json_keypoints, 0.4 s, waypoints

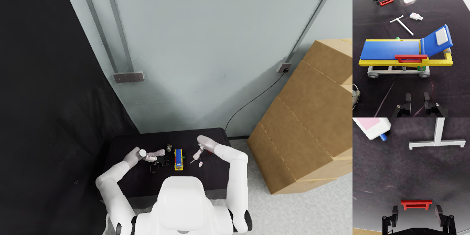R 556 -309 27, 21 -35 -91, 85 52 0, 68. L 460 85 49, -1 -77 -64, -100 1 0, 24. Camera -58 14 1181, 67 -3 -74, -7 -100 -3
{"right": {"points": [530.2, -267.6, 136.6, 518.1, -332.0, 26.8, 593.3, -286.2, 27.0]}, "left": {"points": [461.4, 177.0, 126.0, 438.2, 85.3, 49.0, 482.2, 84.8, 49.0]}}

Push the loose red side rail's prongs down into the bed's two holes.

{"right": {"points": [532.1, -270.0, 126.6, 520.0, -334.5, 16.9, 595.2, -288.6, 17.0]}, "left": {"points": [461.6, 177.3, 126.0, 438.6, 85.5, 49.0, 482.2, 84.9, 49.0]}}
